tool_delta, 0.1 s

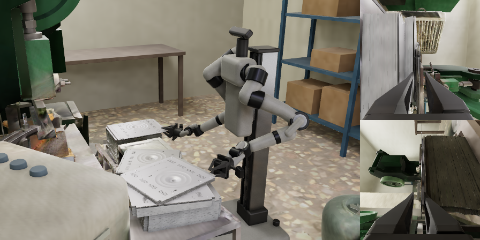R -111 886 2244, -91 -2 41, -2 100 1, 21. L 132 750 1400, -69 -3 -72, 2 -100 3, 25. Camera 695, 0 34 94, 100 0 0

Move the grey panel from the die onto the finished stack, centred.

R511507488497502500502 L500500500500500500502
